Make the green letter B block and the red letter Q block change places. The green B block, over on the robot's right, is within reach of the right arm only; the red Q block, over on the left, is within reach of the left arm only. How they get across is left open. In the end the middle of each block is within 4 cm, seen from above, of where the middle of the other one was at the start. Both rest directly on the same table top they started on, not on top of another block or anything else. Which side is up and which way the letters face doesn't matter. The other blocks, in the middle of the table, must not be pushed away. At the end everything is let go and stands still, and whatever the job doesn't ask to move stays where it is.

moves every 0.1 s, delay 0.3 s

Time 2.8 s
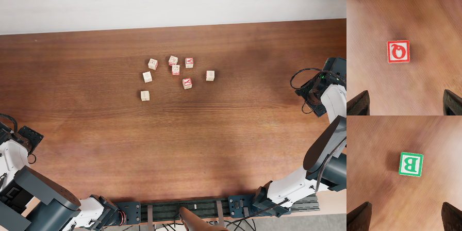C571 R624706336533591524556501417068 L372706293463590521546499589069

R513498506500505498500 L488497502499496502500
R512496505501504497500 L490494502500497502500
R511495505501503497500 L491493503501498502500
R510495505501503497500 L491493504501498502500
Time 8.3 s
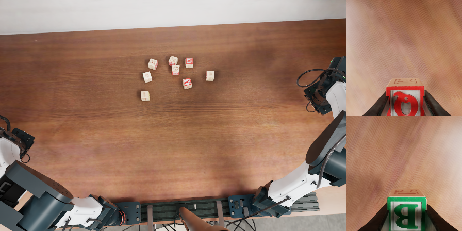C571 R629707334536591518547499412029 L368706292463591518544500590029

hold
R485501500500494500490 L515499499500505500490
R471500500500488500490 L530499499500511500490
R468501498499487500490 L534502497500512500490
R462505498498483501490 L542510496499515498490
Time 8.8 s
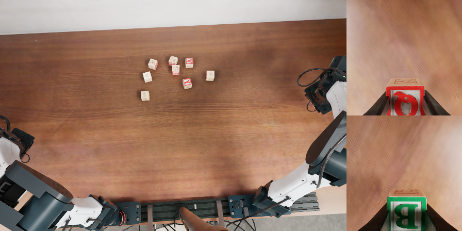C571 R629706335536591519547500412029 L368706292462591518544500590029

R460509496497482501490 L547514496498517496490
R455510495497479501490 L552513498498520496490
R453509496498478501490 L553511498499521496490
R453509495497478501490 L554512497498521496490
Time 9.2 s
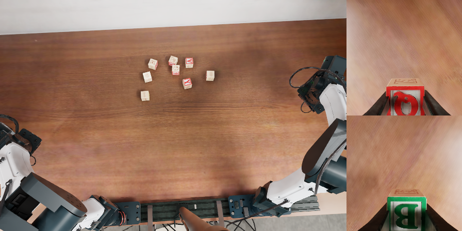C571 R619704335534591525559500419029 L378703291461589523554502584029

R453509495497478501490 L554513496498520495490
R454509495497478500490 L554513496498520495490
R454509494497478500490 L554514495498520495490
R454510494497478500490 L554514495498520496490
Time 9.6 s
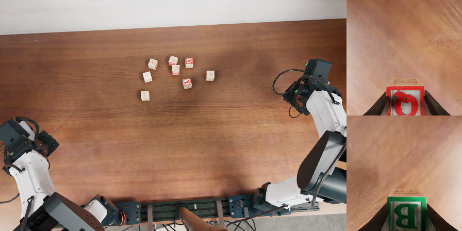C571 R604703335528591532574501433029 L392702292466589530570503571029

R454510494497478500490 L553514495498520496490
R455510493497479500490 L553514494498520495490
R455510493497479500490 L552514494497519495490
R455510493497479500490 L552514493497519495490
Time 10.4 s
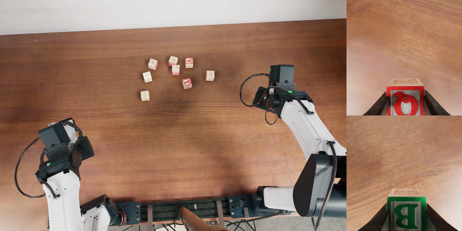C571 R576702334513590541595500470029 L423701293482589542594503534029

R456510491497479500490 L544515489495513498490
R456510491497478500490 L543515488495513499490
R457510491497478500490 L541515488495512499490
R457510492497478500490 L540515488495512499490
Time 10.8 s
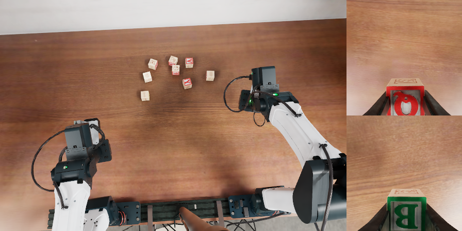C571 R562702334505590542599500490029 L440700293493589546599501512029

R456509493497479499490 L539515488494511500490
R456509495498479499490 L539515489494512501490
R456508497498479499490 L538513491495512501490
R456507499498479500490 L539510495496512501490
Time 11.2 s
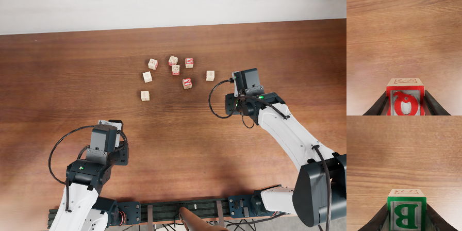C571 R548702332496591542599500511029 L456700292504588547600500492029

R455506500498478500490 L540507497497512501490
R455507499498478500490 L542503499499512500490
R454507498498478499490 L542503499499513500490
R455509497498478499490 L542504499499513501490
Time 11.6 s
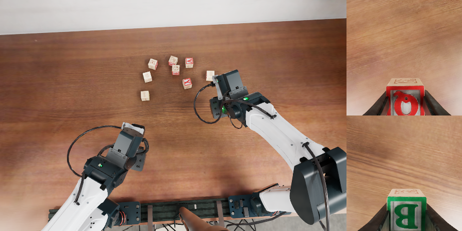C571 R535702331487591540595500531029 L469703290511590542596501473029

R455510497498478499490 L542505498498514501490
R456514496498478499490 L542508498498514501490
R456517496498477499490 L542511497498515501490
R459525496498478499490 L540520496498517501490
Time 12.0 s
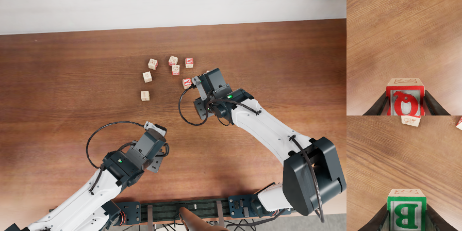C571 R521701331479591537587499550029 L484702290518590540590501457029

R462531497498478499490 L538528495498518502490
R466535495498480499490 L534532493497518503490
R476537495498485499490 L523537491496514503490
R484537495498490500490 L515539492496509502490
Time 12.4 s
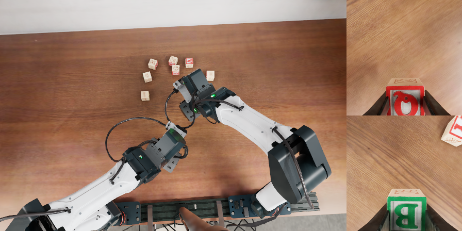C571 R508706331473591532575499566029 L498705292525589539583501444029

R492534494497494499490 L505537491496505502490
R497534490496495498490 L495539487494503504490
R500530487495496497490 L491532486494503505490
R502527486495496497490 L492526486494503505490
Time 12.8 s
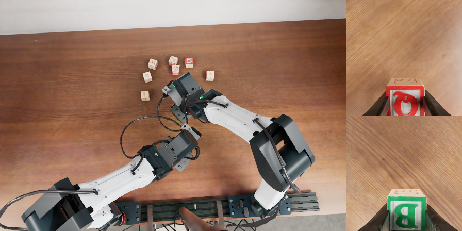C571 R501712332469590531568499573029 L506712293530588538577501436029

R502525486495496497490 L492522487495502504490
R503524486495496498490 L493521487495502504490
R503524486495496498490 L492521487495502504490
R503523486495496497490 L492520487495502504490
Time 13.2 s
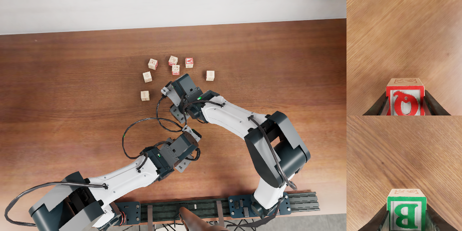C571 R501714333468590531568499573029 L506715293529588537577502436029

R503522487495497497490 L492520488495502504490
R503522487495497497490 L492520488495502504490
R502519489496497498524 L494516490495502503524
R500511493498498499524 L497509493497501501524
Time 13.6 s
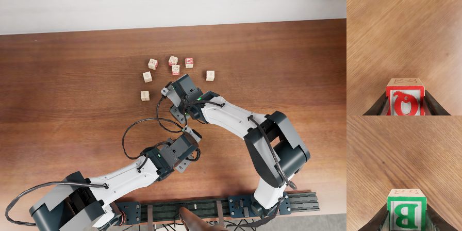C571 R501716332468590530567499574029 L506716292529588537576502435029

R499503497499499500520 L500503497498501500520
L500502498
hold
hold
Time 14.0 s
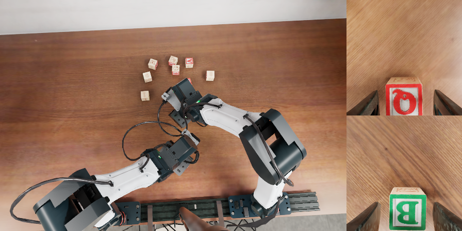C571 R502720329470592526566500576052 L504720290527590533576501434052

R508485493500500500516 L493484497500500500516
R515468486500500500516 L486468493500500500516
R522461479501500500508 L482459503502500498508
R523457482505501503500 L483457517505500494500
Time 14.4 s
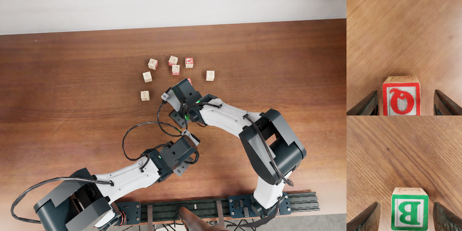C571 R502720329470592525565501576060 L503721288525592530575501434060

R526465480504501503500 L481463523504500495500
R530478475 L481469529504501496500
R532484475 L482473533505502496500
R532487474 L481477535504503496500
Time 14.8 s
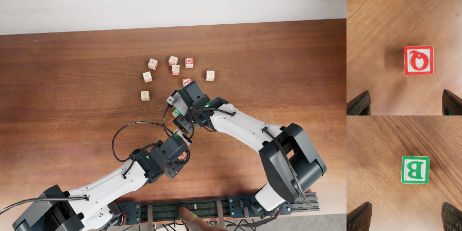C571 R509710320470592525564500577068 L493712288523593529576501435067

R524489469 L488479538504503496500
R516491464 L497479544504504496500
R510492463 L502484544503504497500
R497494464 L511488541503504498500
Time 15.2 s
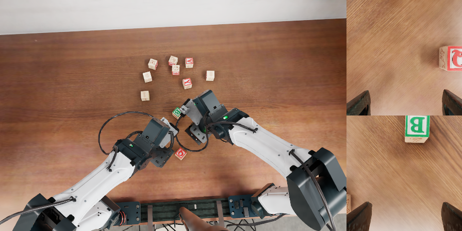C571 R519707310469592525564501576068 L485708297524592530577501437067

R488496468501504500500 L520490539503503498500
R486498473501505499500 L524490537504502497500
R492499482501507499500 L519489530504500497500
R495498488502508499500 L517489525503500498500
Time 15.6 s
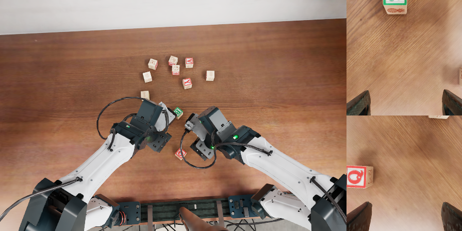C571 R517706297466591523560502580068 L487707309525592529575500434067

R496497490502508499500 L517489523503500498500
R496496492502507499500 L516490521503499498500
R497496494503507500500 L514491518502499498500
R498496497503507500500 L512491517502499498500
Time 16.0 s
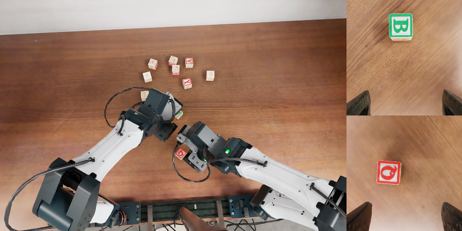C571 R513707289467592522560502580068 L491707316526592530575500434067

R499496498503506499500 L511490516503498498500
R499496499503506500500 L510491514502498498500
R499496499503505500500 L510490514502498498500
R499497499502505500500 L510490515503498498500
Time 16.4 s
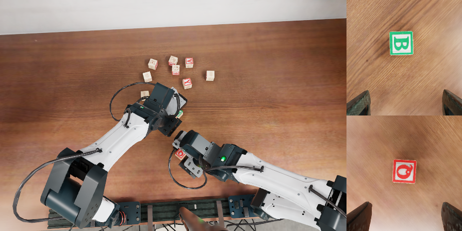C571 R511707286468592523562502579068 L494707319526592530574500433067

R500497501502505500500 L509491513502498498500
R501497503503505499500 L507491511502498498500
R502497505503505499500 L505491510502498498500
R503497506503504499500 L505490508502498498500
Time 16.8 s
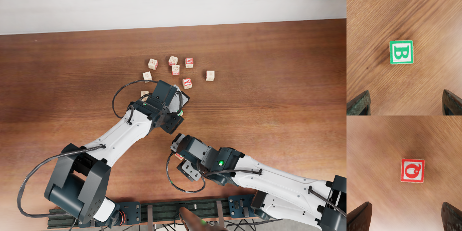C571 R509707283468592523562502578068 L496707321527592530574500433067

R503496506503504500500 L505490508502498498500
R503496506503504500500 L505490508502498498500
R502496505502503500500 L503493506
R502496503 L501497503
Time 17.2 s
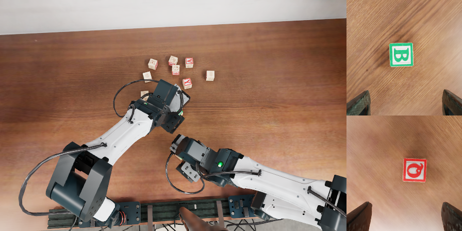C571 R509707283469592524563501578068 L496707322527591530574500433067

R501496502
R500496502
R499497501
R499498501
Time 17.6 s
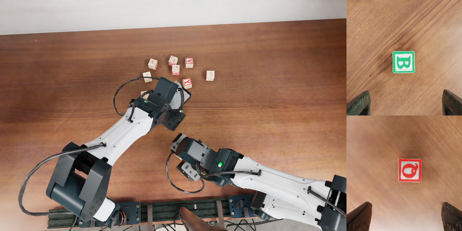C571 R510707284470592526565500576068 L497705324528591532575500434067

R499498501
R499498501
R498498500
R498499500
hold
hold
R499499500
R499499500
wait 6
R496507504 L501508503
R493515508 L503517506
R491529511 L506529510
R493541511498500497500 L507537510500500501500
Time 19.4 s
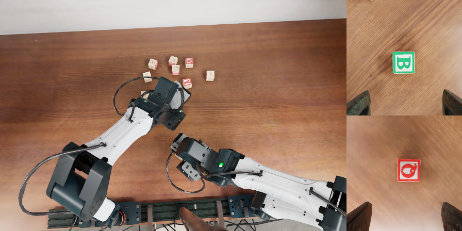C571 R510706284469591527565500576068 L497706324528591532575500434067

R499543507497500496500 L505536507
R505540500496499495500 L503530502498500502500
R508534497496499495500 L502523500
R508526495497499496500 L502515500
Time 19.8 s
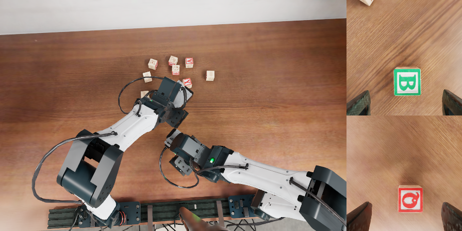C571 R502713290466589530566500575068 L500715329528590533575500434067

R510521494497499495500 L501509499
R511518493497499496500 L500505498
R511516494497499496500 L501503499
R511516494497499496500 L500503499
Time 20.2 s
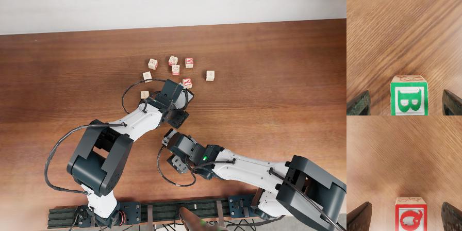C571 R502718291466589529566500575068 L500721329527591531575500434067

R511516493497500496500 L500503498
R511516493497500496500 L500503498
R509513494497500497500 L500503498
R505507497498500498460 L498504497500500501460
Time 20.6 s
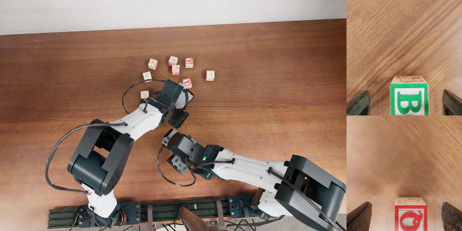C571 R502719291467590529565500576068 L501721330528591532575500434067

R502503499499500500460 L498504497499500501460
R500501500500499500460 L498504496499500501460
R500501499500499500471 L497504496499500501470
R501501499500500500472 L497504496499500501470
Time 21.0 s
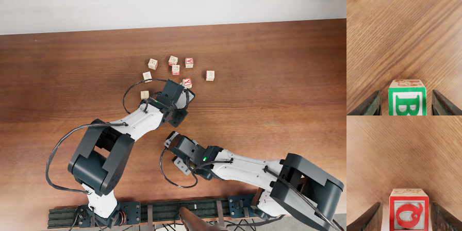C571 R504722290469591527566500576030 L501720330528590532575501434031

R501501499500500500472 L497504496499500501471
R501501499500500500472 L498504496
R504487496 L495490492
R508474494 L493477489
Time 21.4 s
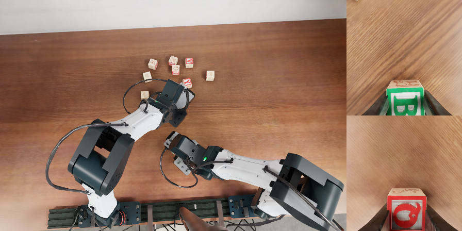C571 R504722290469591527565500576029 L501720330528590533575501434030

R512457491 L489460483
R509445492502500504490 L489445483
R499454499504500506490 L495452493505500497490
R489468505504500507490 L500467501506500496490
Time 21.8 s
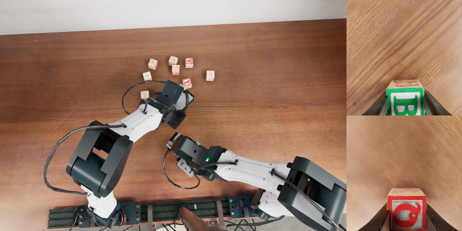C571 R510718287474594524565499576029 L499719325525593527575500434030

R489482506503500505490 L501484502503500498490
R492486504502500503490 L501488501
R491486504502500503490 L501488501
R491486505502500503490 L501488502503500498490
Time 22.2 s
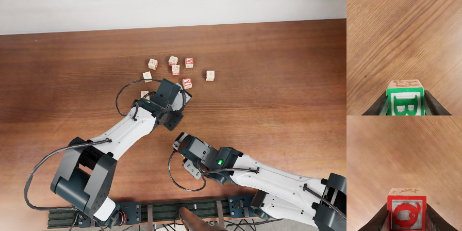C571 R512710285472593525565499576029 L497709323526592530575500434030

R492487505502501503490 L502488503503500498490
R496492503 L502489503
R499495501 L501494502
R500498501 L501496502
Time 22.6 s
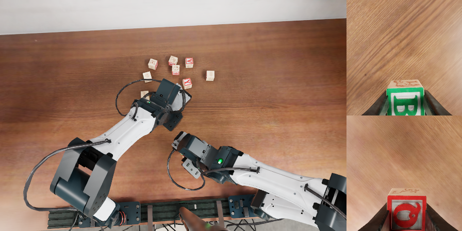C571 R510708286470592526565500576029 L497708323526592530575500434030

R499498501 L501497502
L501497502
L501497502
L501497502
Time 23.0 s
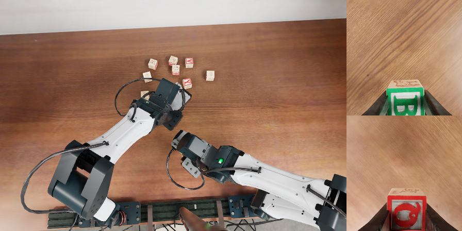C571 R510707287470592526565500576029 L497707323527591531575501434030

L501498502
L501498502
L501498502
L501498502
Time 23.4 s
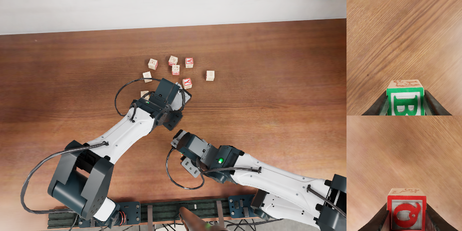C571 R510707287469591526566500575029 L497707323527591531575501434030

L501498501
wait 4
R514500506500504500490 L485500498500496500490
R528500511500508500490 L470499495500491500490
R530500511500508500490 L467501493499490500490
R536505510499508499490 L459508490497488501490
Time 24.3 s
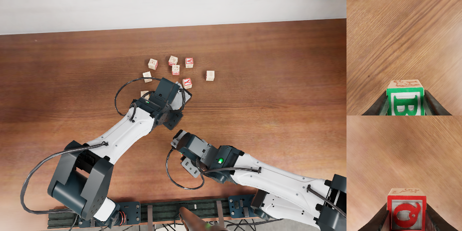C571 R510707287469591526566500575029 L497706324527591532575501434030

R542510509498508497490 L455513487496487502490
R546511509498509497490 L450514486496486502490
R545510509498509498490 L450511486497485502490
R545510508497508498490 L450511486496485501490
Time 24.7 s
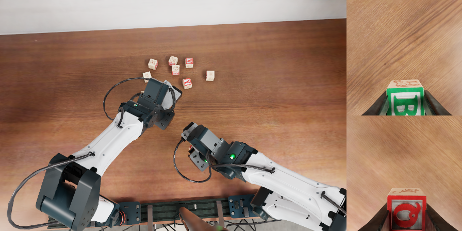C571 R520703293472590532575500566029 L487703323525590537582501443030

R544511507497508498490 L450512485496486501490
R542511507497507499490 L450513484495486501490
R542511506497507499490 L451514482495486501490
R541511506496506499490 L453514483495487501490
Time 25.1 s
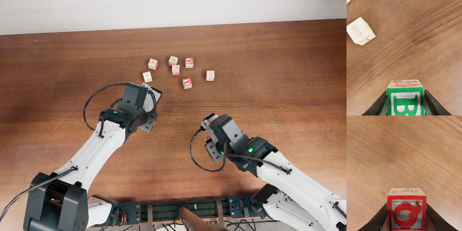C571 R534703300477590537585499553029 L472701321519589542590501457030

R540511505496506499490 L454514482495487501490
R539510505496506500490 L455514482495488501490
R538509506497506500490 L455513481495489500490
R536508508497506500490 L456513481495489500490
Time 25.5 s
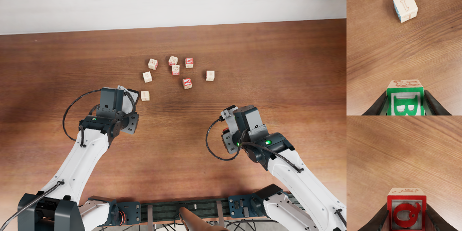C571 R548703306483590540591499541029 L456701318511589544597501474030

R536505511498506501490 L458514481495490499490
R536502514499507501490 L461514481495490499490
R536499517501507501490 L462514481495491498490
R536498519502507501490 L462514481496491498490
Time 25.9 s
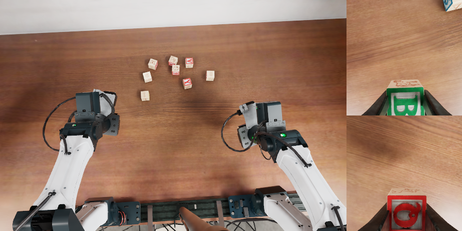C571 R562705309489592538596499529029 L440700315502589545600503491030

R536498519502507502490 L463514482496491497490
R537498519501507502490 L464513482496491497490
R537499519501508501490 L464513484496491497490
R537499519502508501490 L464512485496491496490
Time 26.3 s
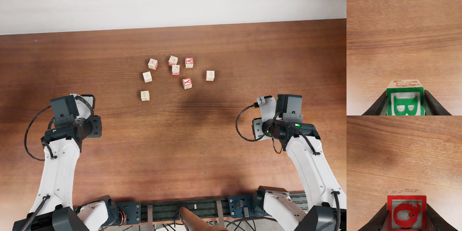C571 R575704314494592539599499516029 L424700312494589545600503507030

R538499518502509501490 L463511488497491496490
R539499518502509501490 L462508491498491496490
R539500518502509501490 L462507493498491497490
R539500518501509501490 L461507493498490497490
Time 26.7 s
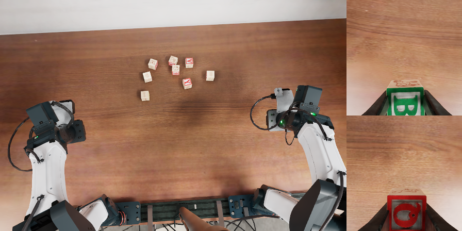C571 R586704320498592539600500505029 L412701307488590542598503520030

R540500518501510501490 L461508492498490497490
R540500518501510501490 L460508492499490496490
R541502516501511501490 L460509492499489496490
R542503516501512501490 L460509493499489496490
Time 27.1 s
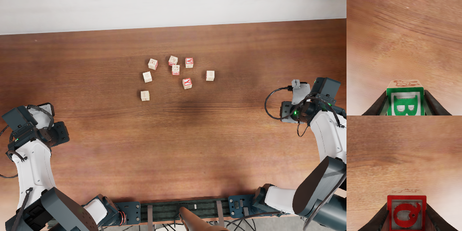C571 R600703327504592540600499492029 L396700304482590539593503537030

R543503515501513501490 L460509493500489496490
R543507515501513501490 L459513493500488497490
R544511514500514501490 L459517493500488497490
R543515513500514500490 L460520492499487496490
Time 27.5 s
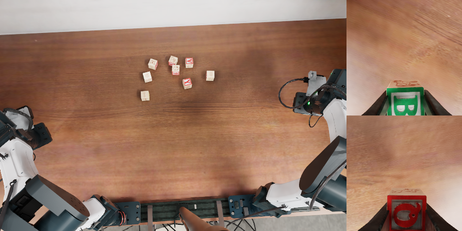C571 R611703333507591540598500482029 L384700301477590537588503548030

R538524510500513500490 L465530492499488496490
R533532507499512500490 L469539492499489496490
R528537504498510501490 L476545491498490496490
R520535500498507501490 L486543491498493496490
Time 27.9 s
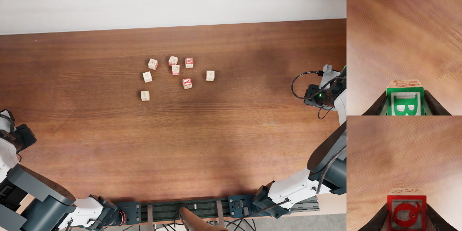C571 R625706340512591540595501469029 L368702299471589534580502560030

R514529498499505500490 L494539492498495496490
R509521497500503499490 L502535491497497495490
R505519493499503500490 L508536488496498493490
R502519490497502502490 L509532487496498493490
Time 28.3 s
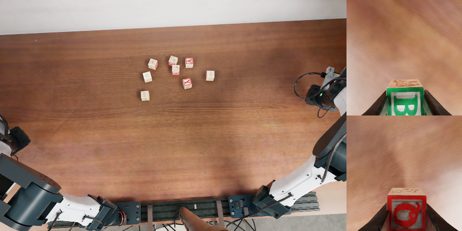C571 R631715343515591539593501463029 L360710300467588534575503566030

R499521487496502503490 L509529487496498494490
R499520487496502502490 L509527488496498494490
R500519488496502502490 L509527487496499494490
R500518488496502502490 L509526488496499494490
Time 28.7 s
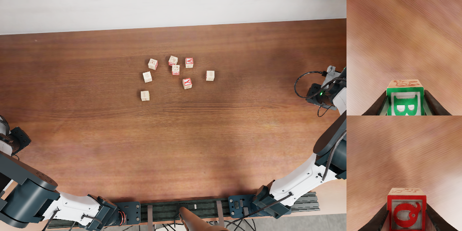C571 R632715344517590541593500462029 L360712300467588534575502566030

R500518488497502502490 L509526488496499494490
R500517488497502502490 L509526488496499494490
R500517488497502502490 L509526488496499494490
R499515490497502502524 L508521490497499495523
